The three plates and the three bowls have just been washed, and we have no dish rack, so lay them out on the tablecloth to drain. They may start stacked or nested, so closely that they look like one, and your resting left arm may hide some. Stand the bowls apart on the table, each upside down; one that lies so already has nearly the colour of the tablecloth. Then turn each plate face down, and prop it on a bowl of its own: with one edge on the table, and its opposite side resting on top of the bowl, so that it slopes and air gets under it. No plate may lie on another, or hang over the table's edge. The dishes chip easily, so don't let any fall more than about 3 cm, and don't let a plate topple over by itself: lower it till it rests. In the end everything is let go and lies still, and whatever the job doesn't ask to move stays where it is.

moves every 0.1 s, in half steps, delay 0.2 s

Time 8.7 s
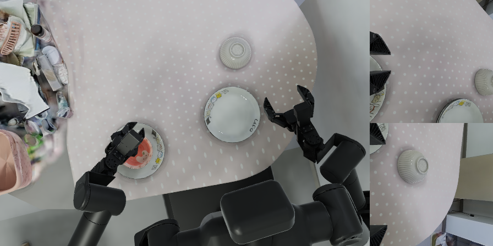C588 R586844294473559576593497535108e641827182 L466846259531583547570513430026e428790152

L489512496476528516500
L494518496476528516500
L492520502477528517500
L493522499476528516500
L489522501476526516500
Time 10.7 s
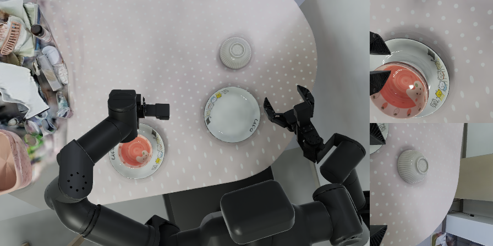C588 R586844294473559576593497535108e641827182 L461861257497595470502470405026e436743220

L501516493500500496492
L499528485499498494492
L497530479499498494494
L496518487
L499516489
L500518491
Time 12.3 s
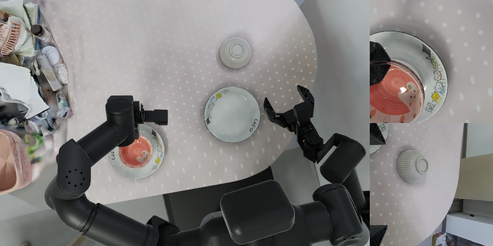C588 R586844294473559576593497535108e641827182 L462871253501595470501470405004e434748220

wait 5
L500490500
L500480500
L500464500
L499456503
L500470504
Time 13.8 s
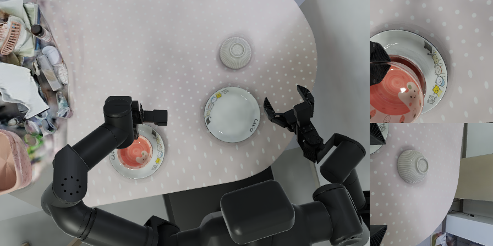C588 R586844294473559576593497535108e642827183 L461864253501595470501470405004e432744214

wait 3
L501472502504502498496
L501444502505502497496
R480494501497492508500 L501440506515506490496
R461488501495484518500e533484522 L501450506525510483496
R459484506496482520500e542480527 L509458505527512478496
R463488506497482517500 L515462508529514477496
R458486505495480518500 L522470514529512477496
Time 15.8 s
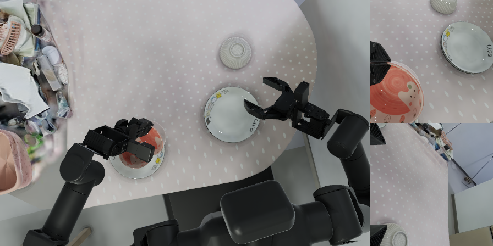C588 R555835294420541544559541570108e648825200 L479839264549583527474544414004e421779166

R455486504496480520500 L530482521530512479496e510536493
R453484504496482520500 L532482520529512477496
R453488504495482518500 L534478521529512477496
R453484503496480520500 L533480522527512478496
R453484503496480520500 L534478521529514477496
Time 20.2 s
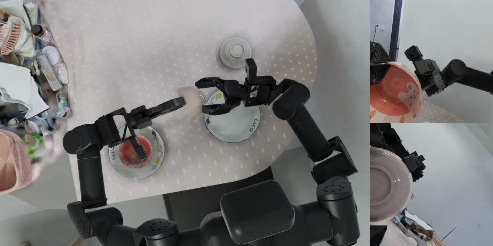C588 R509833285401487488483565574108e624833224 L505822280593504538502599485004e443819186

R492506493499500498466e505498502 L504500498
R494506492500500500468 L505500496
R494506492499498498474 L510500493
R493506494499498498479 L515500489
R494506496499500498479 L515500489
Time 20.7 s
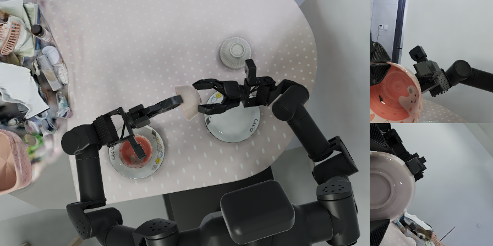C588 R509833284402487489483565574097e624833224 L503822282592505539502599484005e442819186

R496504495499500498479 L515500489
R496504495 L515498489
R496504495 L515498489
R494504496 L515498489
R494504496 L515498489
R496504495 L515498489
R496504495 L515498489
R494504496 L515498489
R494504496 L515498489
R496504495 L515498489
R496504495 L515498489
R494504496 L515498489
R494504496 L515498489
R496504495 L515498489
R501502497500500500514 L515498489
R505502502500500500512 L515498489
R505502502499500498510 L513500490
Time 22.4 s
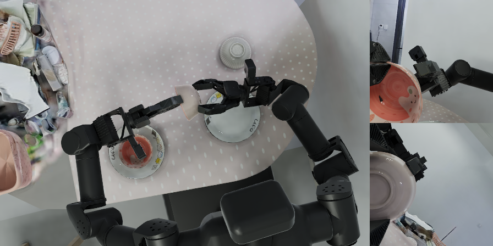C588 R509833284402487488483565574097e624833224 L504822281592505539502599484005e442819186

R512502506499500498505 L505502496
R514498507
R515496508
R510498506
R506498504
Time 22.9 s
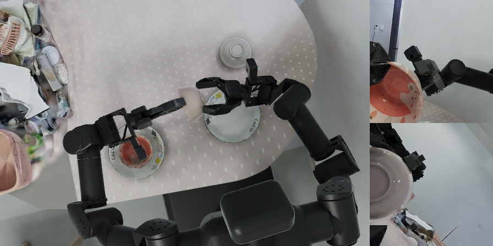C588 R511833285402488488483565574108e625832225 L506822280593504537502599485004e443820186

R504498503
R504500503
hold
hold
hold
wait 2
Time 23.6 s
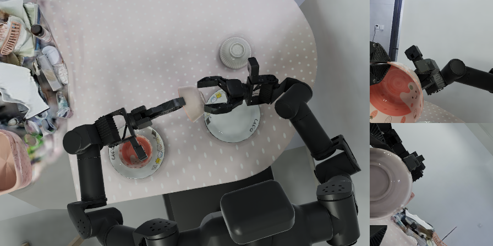C588 R511833285401488488483565574108e626832224 L505822280593504537502599485004e443820186

hold
R495500494500506500500
R491502491503510501500
R490502485501508502500
R490504489
R488502493
R486502493
R488504493
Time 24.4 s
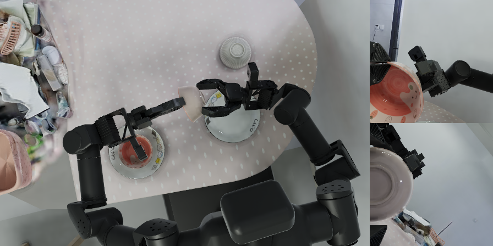C588 R510833284401488493487564575108e625834221 L505822280593504537502599485004e443820186

R489504492
R492504493 L504498498
R496504497
R496504497
R496504497
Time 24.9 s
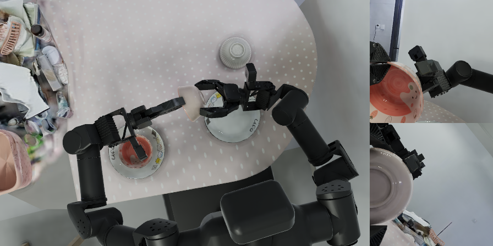C588 R508833283401487493486564575108e624834220 L505823280593504538502599485004e443820186

R496504497
R497504499
R499504498
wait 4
R498504501
R497506504
R495506503
R492506502
R494504501 L499496498
R499502503 L501496497
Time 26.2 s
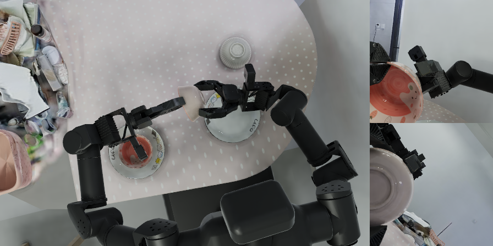C588 R507834283401487493486564575108e624834220 L505823280592505538501599484004e443820186

R500502504 L501496497
R500502504 L501496497
R500502504 L501496497
R500502504 L501496497
R500502504 L501496497
R500502504 L501496497
R500502504 L501496497
R500502504 L501496497
R500502504 L501496497
R500502504 L501496497
R500502504 L501496497
R502498499 L501496497
R504492494 L501496497
R504494494 L501496497
R504496498
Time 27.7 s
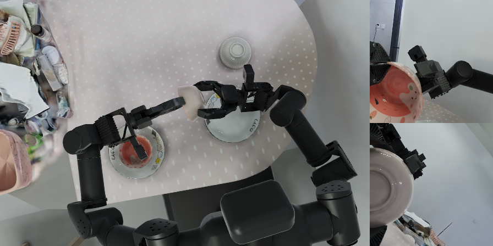C588 R507833282401488493487564575108e624834220 L505823280593504537501599485004e443820186

R504498500501500502466
R503498501501500502466
R504498503500500500468
R504498503500500500468
R503498501500500500468
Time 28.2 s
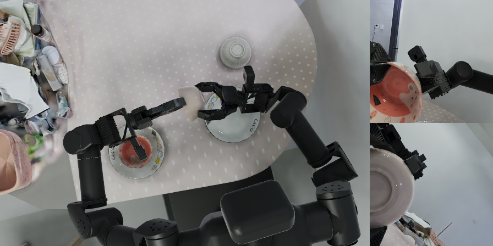C588 R507833282401487493487564576108e624834219 L506822280593504537502599485004e443820186

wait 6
L499500503500498500530
L499500503500498500530
L498504501498500501525
R496496497 L502510499499500503510
R497496499 L502510499
R497496499
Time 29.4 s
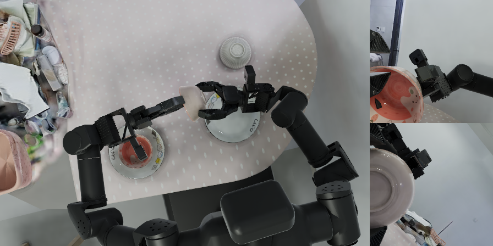C588 R508834282401488493487564576107e625834219 L505822280592504538502599485032e443820186

R497496499
hold
L472502489497500499500
L445502477
L432506477496498500500
R496516502510492489490 L445502486488496493540
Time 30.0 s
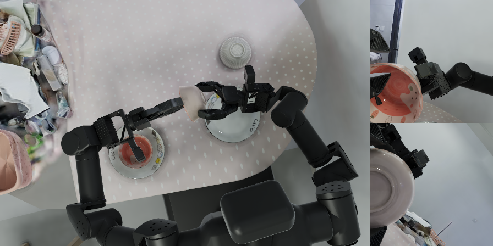C588 R507833282401488493487564576107e625834221 L501822278593503537503599484033e441818185

R493534503520486477490 L454500491478494486540
R492540511525486473490 L469504495470492483540e464458475
R491538509525484473490 L477508498467492482540e467458472
R490540507524484471490 L485506496467494482535
R492538511525484473490 L488506497465494483524
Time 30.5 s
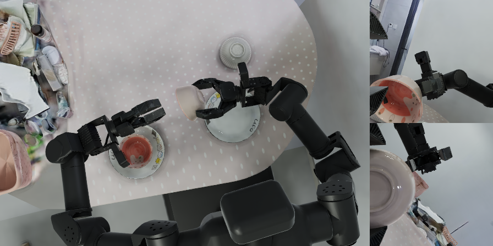C588 R505841282402507482489554583107e625830230 L489820276590498543518593467083e433809180

R493538508525484473490 L487504495465492481511
R492540511524486471490 L487506495466492481500
R491540509525484473490 L487506495466494481500
R491538509525484473490 L486504498466494481500
R494540510524484471490 L486502498467492482500
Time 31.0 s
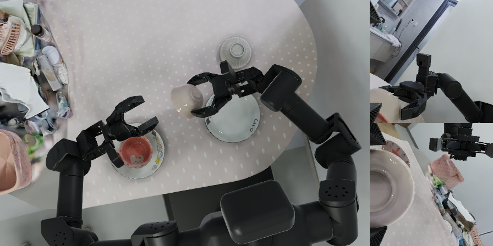C588 R503851284410535473488538592107e622824243 L484819277586496551537574444108e427800174

R492538511525484473490 L487504495467492482500
R489538510526484472490 L485502496466492481500
R491538509525484473490 L488504497466494481500
R491536509525484473490 L488502497466494481500
R492540511525486473490 L486500498466492481500
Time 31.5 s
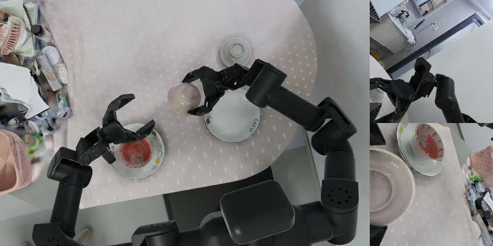C588 R501862286427562472482521596107e616816253 L479818278581496559553547430108e423789170

R491538509525484473490 L487502495466492481500
R491540509524484471490 L487502495466494481500
R490542511525484473490 L489504496470496483500
R489544510524486475490 L490502498476496487500
R496528506513492485490 L496502497486498493500
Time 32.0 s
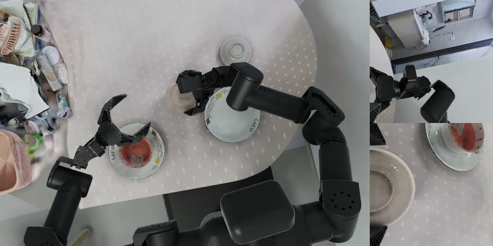C588 R499873288448583479472506596107e606810260 L475817278576499565565515425108e420778168

R498524505506496493490 L500504496494498496500
R499528512 L501504497
R496530506 L499502498495500498500
R497526504504500498490
R501524502 L499502498
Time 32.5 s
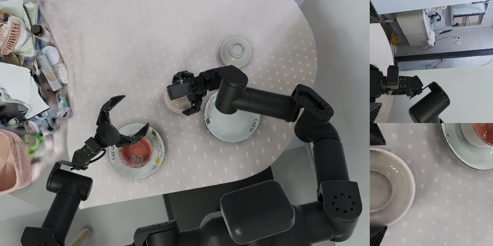C588 R497880289455588482468503595107e600808262 L474817278575501567566506425108e420774168

R500520500e495494504 L500502500497498499500
R500518504e494492505 L498500501
R502514510503500496490
R500514509
R497512504 L497502499497500499500
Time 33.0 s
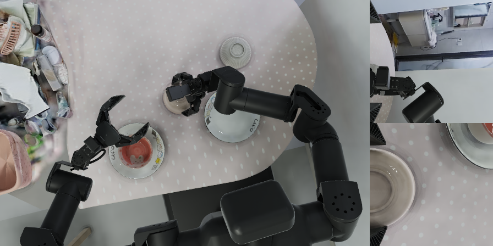C588 R497884289457589483468502595107e599808262 L474817278574501567567505426108e419772168

R500508504
R502504504
hold
hold
hold
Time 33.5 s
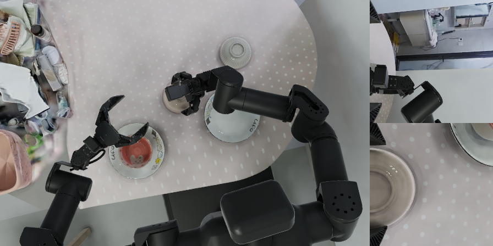C588 R497885289457589484468502595107e598808262 L474817278574502567567504426108e419772168

hold
hold
hold
R500500500500500500514
hold
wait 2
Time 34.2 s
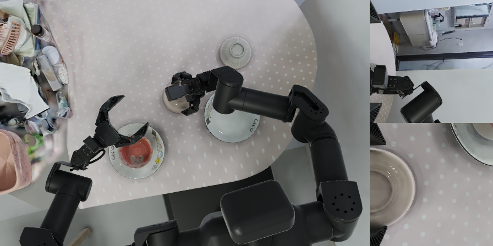C588 R497886289457589484468502595108e598808262 L474817278574502567567504426108e419772168

hold
R500486500
R500472500
R499476503
R499488503
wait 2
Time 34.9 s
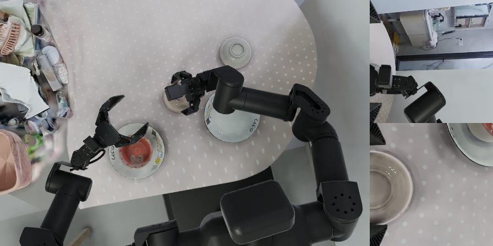C588 R497883289457589484468501595108e599806263 L474817278574502567567504426108e419772168

hold
R500468496
R500438496501498502500
R491412480504490509460
R491408462505486515460
R487426440505482520460
R484444430505482520460
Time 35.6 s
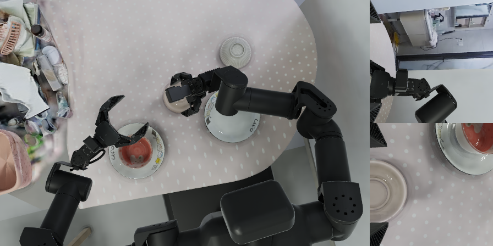C588 R496868284453587483462498593086e603805264 L474817278574502567567504426108e419772168

R480474421501482517463
R477490424501484517473
R480500430502488514486
R482506429502488513495
R480510425502486513500
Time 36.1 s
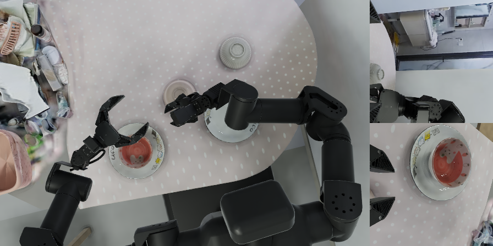C588 R491859268443579479451488586035e609807262 L474817278574502567567504426108e419772168

R480512425502486513500
R488510451500490509500
R488510451500490509500
R483510442502490510500
R481510427501488511500
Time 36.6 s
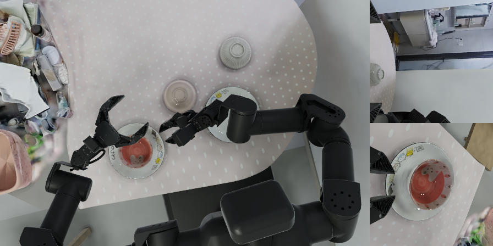C588 R486860254437573475445480581034e611812258 L474817278574502567567504426108e419772168

R486506447500490509500
R488506457501492506500
R488506461501494506500
R489504459501492506500
R493506466501494506500
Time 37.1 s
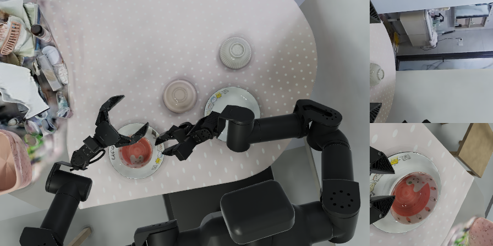C588 R482862242434569471440475576034e611815255 L474817278574502567567504426108e419772168

R493504472500496504500
R495504476499496503500
R493502481
R493502481502496504500
R495504480
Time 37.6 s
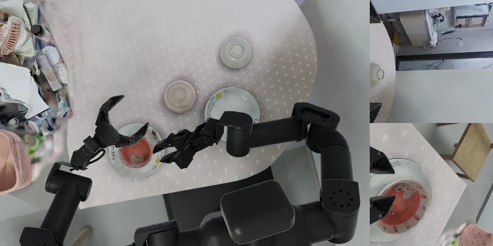C588 R481862236432567469439472574034e611817254 L474817278574502567567504426108e419772168

R496504482499496503500
R497502484
R498504492
R499504494
R500502496
